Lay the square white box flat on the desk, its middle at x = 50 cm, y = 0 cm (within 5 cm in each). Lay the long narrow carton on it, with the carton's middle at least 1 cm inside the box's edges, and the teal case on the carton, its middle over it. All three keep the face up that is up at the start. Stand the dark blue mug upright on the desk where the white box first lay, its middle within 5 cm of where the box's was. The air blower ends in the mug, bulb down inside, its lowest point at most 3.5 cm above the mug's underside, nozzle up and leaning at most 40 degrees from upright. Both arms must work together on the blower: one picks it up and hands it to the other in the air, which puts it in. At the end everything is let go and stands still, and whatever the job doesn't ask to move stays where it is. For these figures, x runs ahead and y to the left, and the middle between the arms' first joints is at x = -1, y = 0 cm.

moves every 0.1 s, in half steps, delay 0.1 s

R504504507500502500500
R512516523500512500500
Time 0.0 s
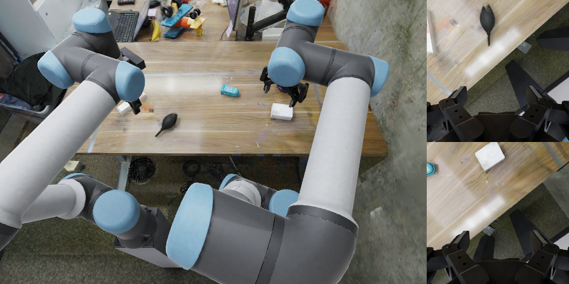C558 R550655383501600504575502434085 L427659382499600497573499432085

R525536548498524501500
R538558571498536501500
R547580586498546504500
R553600594498554504500
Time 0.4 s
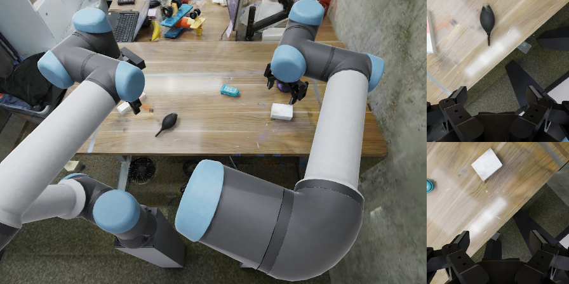C558 R556663395501600503561502421085 L427659382499600497573499432085

R556618597498560504500
R557632594497562502500
R555640583497564502500
R549644573497562502500
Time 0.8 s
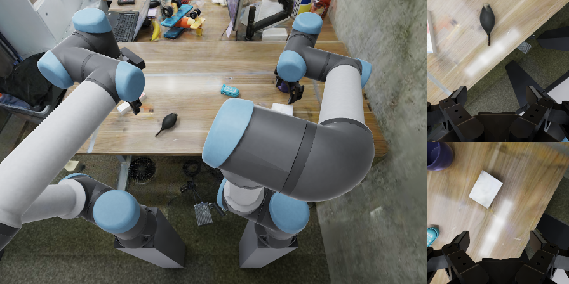C558 R566685413501600502526502404085 L427659382499600497573499432085

R542642558497560502500
R536632544497554502500
R528614530497546502500
R520590518497534502500
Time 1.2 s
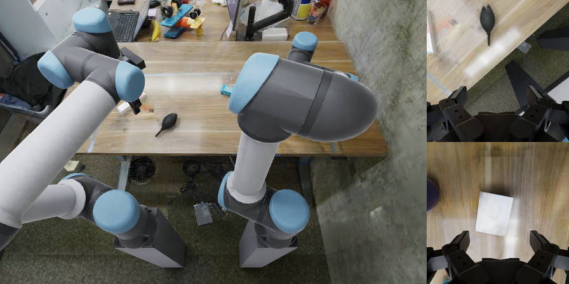C558 R573708423500600501492501400085 L427659382499600497573499432085

R511558507497520502500
R505530497497510499500
R500512496
R499508494
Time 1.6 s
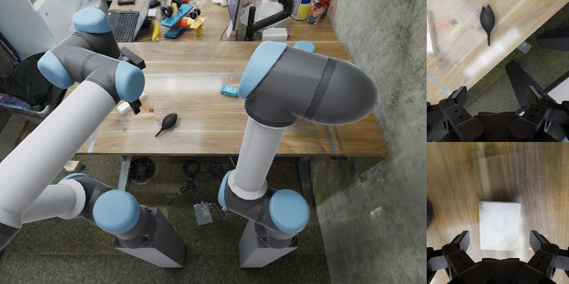C558 R575715425501600501483501402085 L427659382499600497573499432085

R497506495
R497506495
R497506495
R497504495
R497504495
R497504495
R498504497
R498504497
R498504497
R498504497
R498504497
R498504497
R498504497
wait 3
R500510500
R501518502
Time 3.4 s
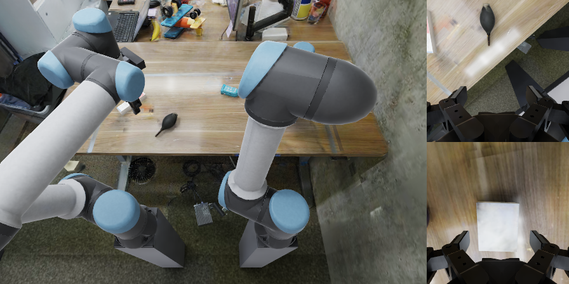C558 R575716424501600500483500402085 L427659382499600497573499432085

R501524502
R501522502
R501520502
R501518502
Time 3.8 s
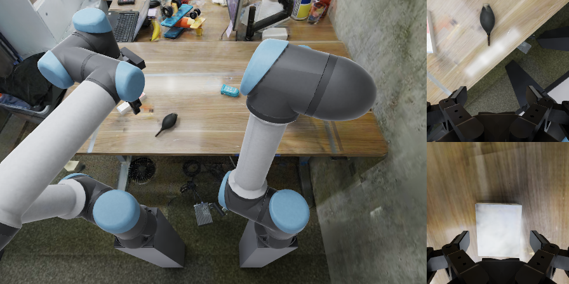C558 R575720424501600500483500402085 L427659382499600497573499432085

R501514502
R500512500
R500512500
R500512500
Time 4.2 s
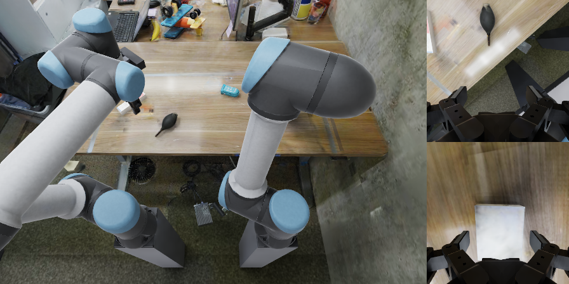C558 R575722425501600500483500402085 L427659382499600497573499432085

R500512500
R500510500
R500510500
R500508500
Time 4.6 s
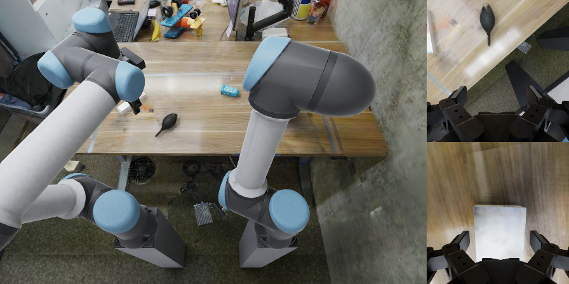C558 R575724425501600500483500402085 L427659382499600497573499432085

R500508500
R500506500
R500506500
R499506498
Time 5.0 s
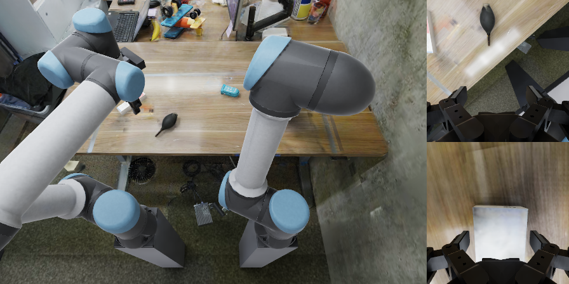C558 R575725425501600500483500402085 L427659382499600497573499432085

R499506498
R500506500
R500506500
R500506500
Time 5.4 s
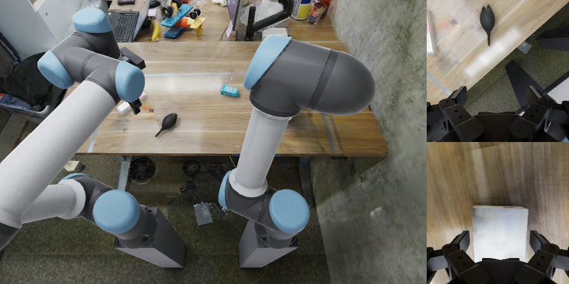C558 R575726425500600500483500402085 L427659382499600497573499432085

R500506500
R500506500
R500506500
R500504500
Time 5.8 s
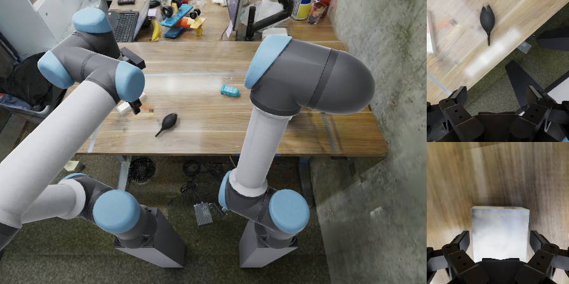C558 R575727425501600500483500402085 L427659382499600497573499432085

hold
hold
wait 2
R500498500500502500471
R500496500500502500471
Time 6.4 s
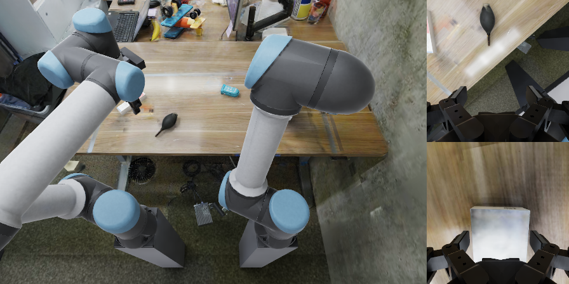C558 R575728425500600500482500402078 L427659382499600497573499432085

R500494500500500500471
R500492500501500502485
R501492502501500502489
R501490502500500500489
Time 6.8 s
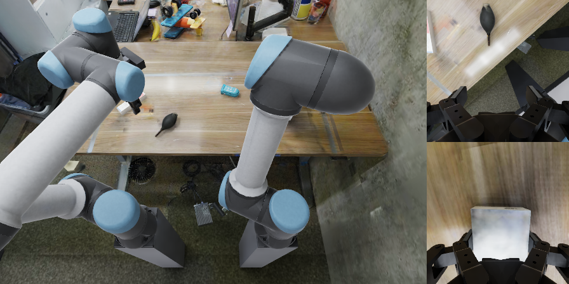C558 R575727424500600500482500402067 L427659382499600497573499432085

R497472502500502500489
R492452502500504500490
R465436505502516499490
R445432505502524499490
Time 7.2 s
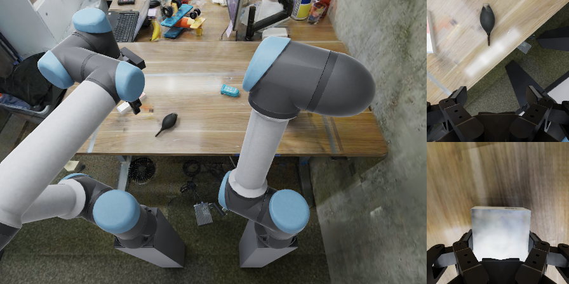C558 R573722424499600499479499402067 L427659382499600497573499432085

R440442506502526499490
R452452506502520499490
R475472506502510499490
R491482505
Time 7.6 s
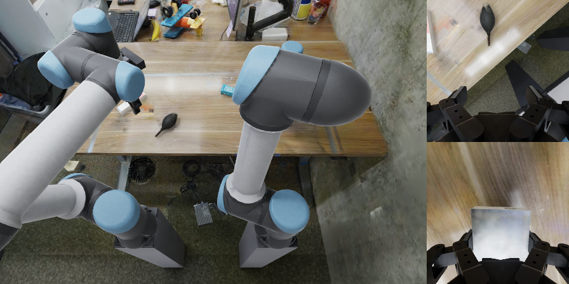C558 R563714424500600499465499406067 L427659382499600497573499432085

R503492505
R500492504
R500492504
R502492503
R503492505
R503492505
R502492503
R502494503
R502494503
R502494503
R502494503
R502494503
R501496502
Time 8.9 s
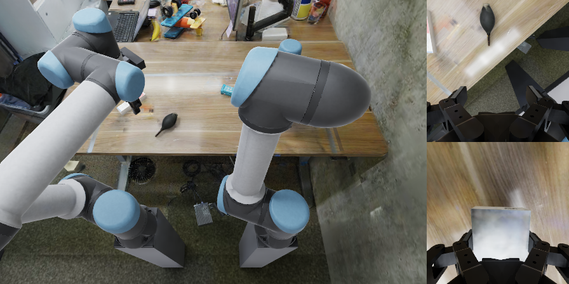C558 R563713425500600500466500406067 L427659382499600497573499432085

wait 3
R492498502500502500490
R467504511500506500490
R429510522500510500490
R391518529500514500490
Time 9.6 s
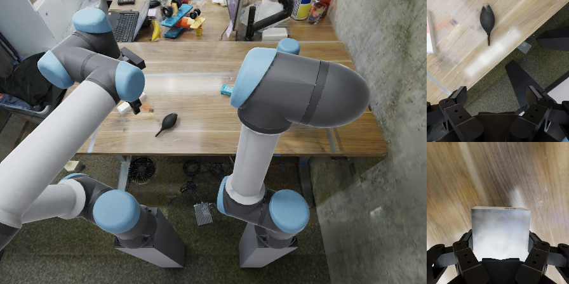C558 R558714426500600500463500407067 L427659382499600497573499432085

R359524529500518500490
R337528524500522500490
R320532515500522500490
R314532502500522500490
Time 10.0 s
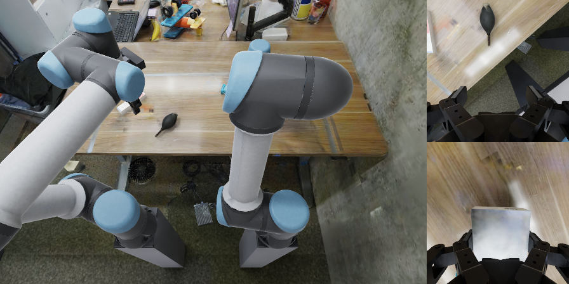C558 R530718431500600500451500413067 L427659382499600497573499432085

R317534491500522500490
R331532483500520500490
R354530479500518500490
R386524478500514500490
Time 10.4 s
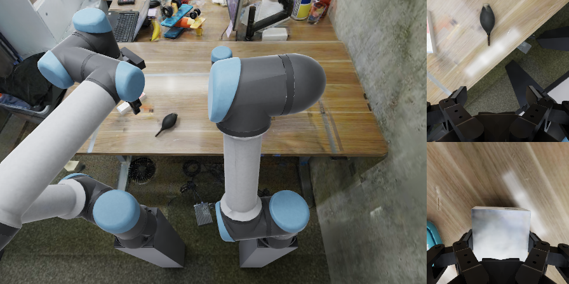C558 R499723428500600500440500420067 L427659382499600497573499432085

R429516482500508500490
R469508491
R492504498
R497504499
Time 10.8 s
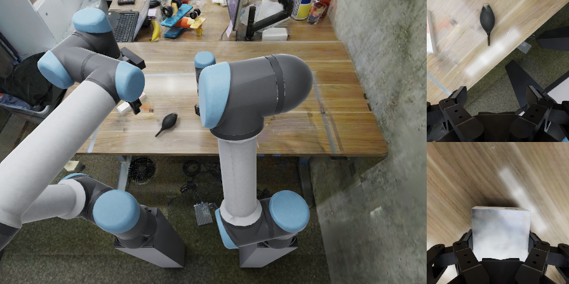C558 R490725426500600500437500422067 L427659382499600497573499432085

R497504499
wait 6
R500502500
R500504500
R500506500
R500506500
R500506500
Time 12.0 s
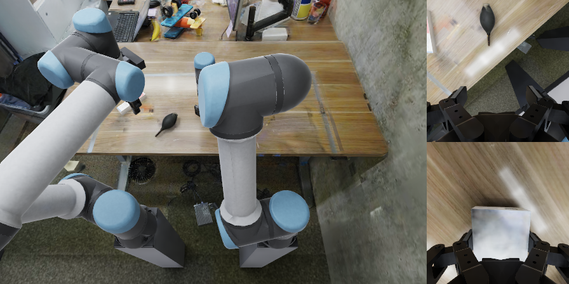C558 R490726426500600500437500422067 L427659382499600497573499432085

R501506497
R501506497
R501508497
R501508497
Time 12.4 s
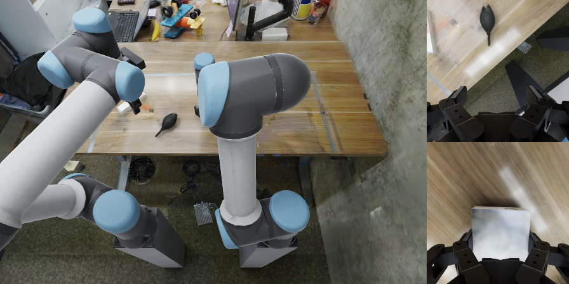C558 R490727427500600500437500422067 L427659382499600497573499432085

R501506497
R501504497
hold
hold
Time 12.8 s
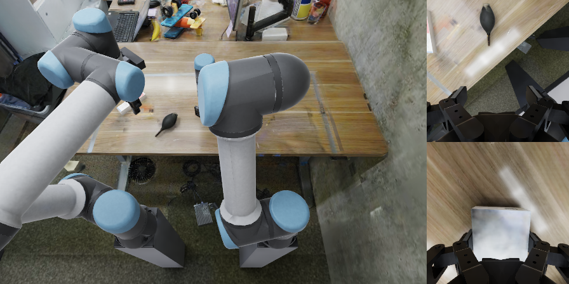C558 R490727426500600500437500422067 L427659382499600497573499432085

hold
hold
R500498500500500500518
R500496500500500500518
R500494500500500500518
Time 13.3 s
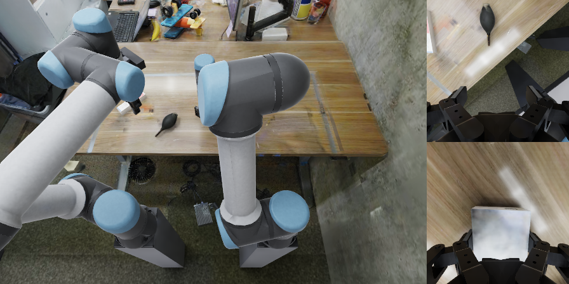C558 R490727426500600500437500422074 L427659382499600497573499432085

R500492500500500500511
R501468502
R504444502
R531424516500510500500
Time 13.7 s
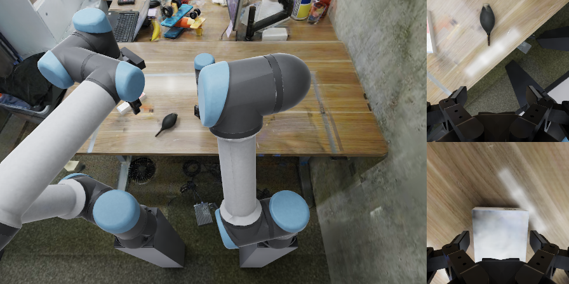C558 R490724426500600499437500422085 L427659382499600497573499432085

R558422526500520500500
R579422534503526501500
R581424533503526501500
R582424535503526501500
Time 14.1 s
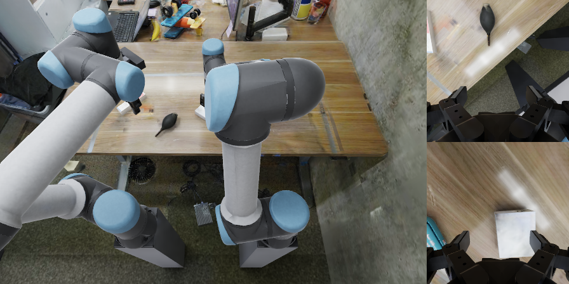C558 R502711430500600500428500431085 L427659382499600497573499432085

R580426536500526500500
R567436530502520499500
R554448523502516499500
R532468514503510501500
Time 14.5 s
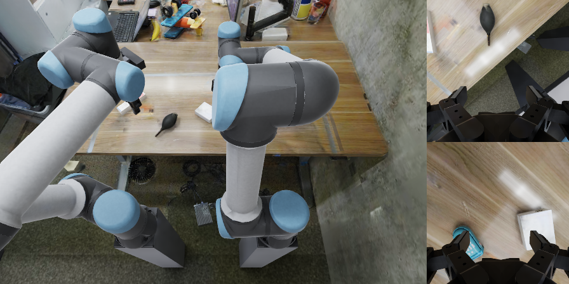C558 R513701435500600499419500441085 L427659382499600497573499432085

R517482509
R505492504
R504492502
R504492502
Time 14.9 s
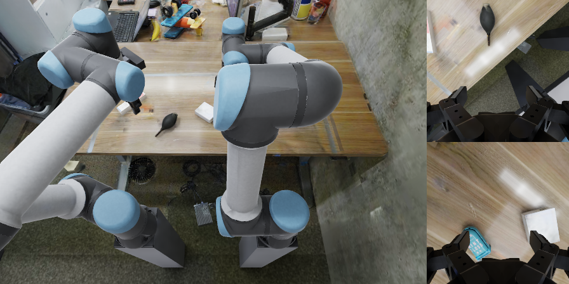C558 R515699436500600500418500443085 L427659382499600497573499432085

R504494502
R501498502
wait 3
R527498521500506500500
R604500571500524500500
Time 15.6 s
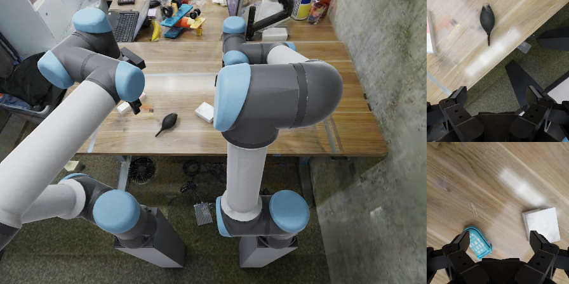C558 R516698436500600500417500444085 L427659382499600497573499432085

R708506624500546500500
R801514645500562500500
R714514590498542501500
R724518565498542501500
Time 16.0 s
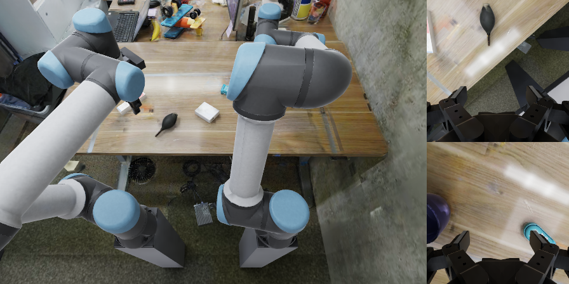C558 R559699459500600501404500472085 L427659382499600497573499432085

R723522545498540501500
R732522540499542498500
R608516512497520499500
R526508501
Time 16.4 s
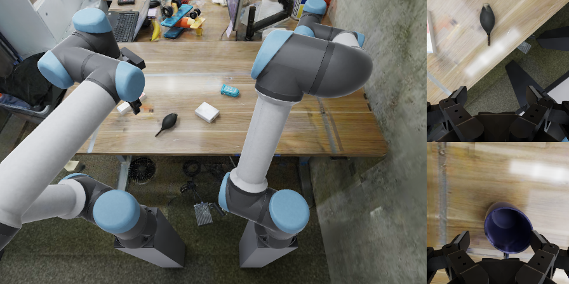C558 R592701465501600500400501492085 L427659382499600497573499432085

R500506500
R499506498
R499506498
R499506498
R499506498
R499506498
R500506500
R500504500
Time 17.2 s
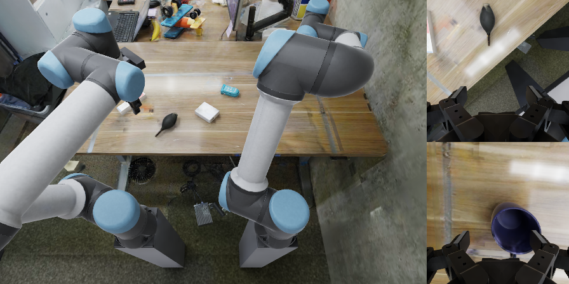C558 R592702465500600500400500493085 L427659382499600497573499432085

hold
hold
hold
R507508500500500500460
R513514502500500500460
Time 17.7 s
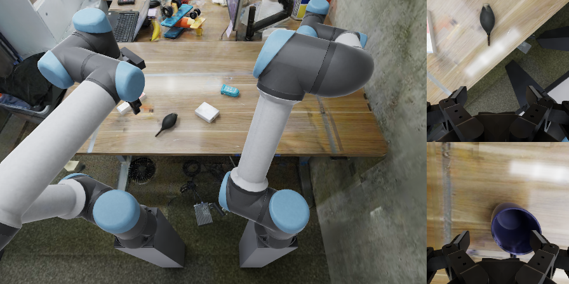C558 R592702465500600500400500493085 L427659382499600497573499432085

R517520501500500500460
R514522501500500500466
R510514501500500500480
R506516499500500500491
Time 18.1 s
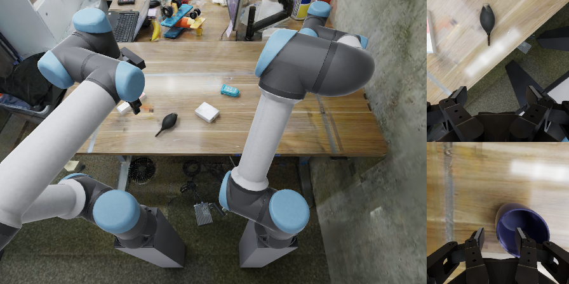C558 R594705465500600500400500493037 L427659382499600497573499432085

R504518500
R504522500
R503520501
R502520499
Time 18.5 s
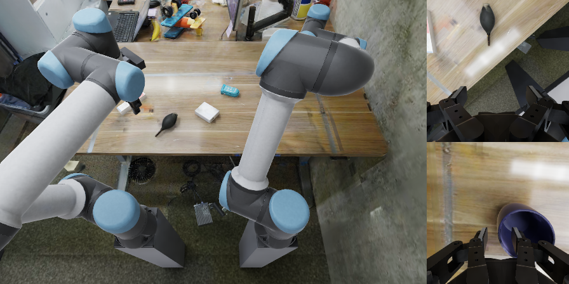C558 R595708465500600500400500493036 L427659382499600497573499432085

R501520497
R501518497
R501516497
R502514499
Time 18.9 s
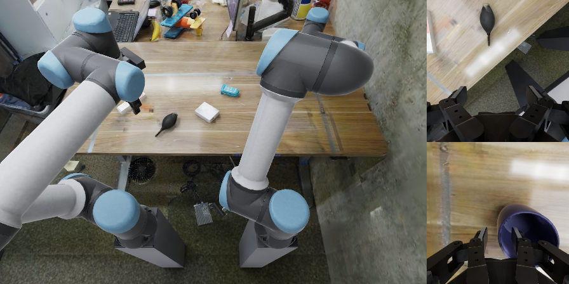C558 R595711465500600500400500493036 L427659382499600497573499432085

R501514497
R502512499
R501512497
R502510499
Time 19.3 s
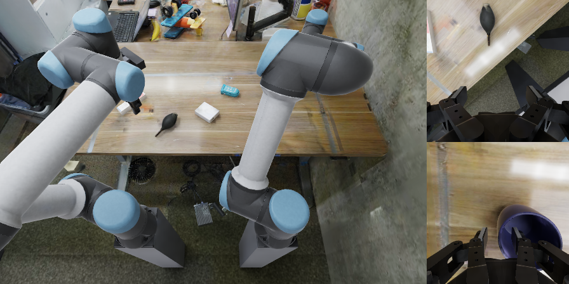C558 R595712465500600500400500493036 L427659382499600497573499432085

R502510499
R502508499
R502508499
R502508499
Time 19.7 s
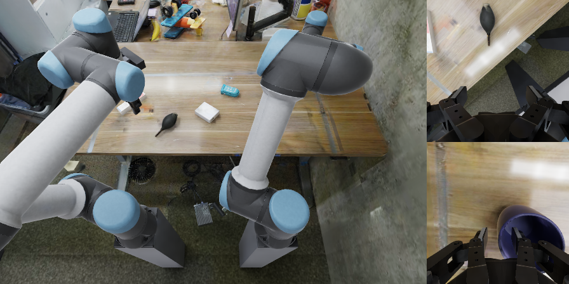C558 R595713465500600500400500493036 L427659382499600497573499432085

R502510499
R501508497
R501508497
R501508497
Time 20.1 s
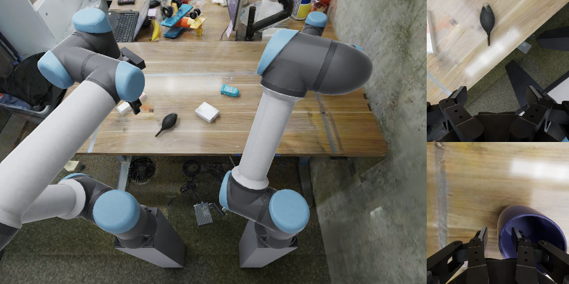C558 R595714465500600500400500493036 L427659382499600497573499432085

R502510499
R501510497
R501508497
R501506497
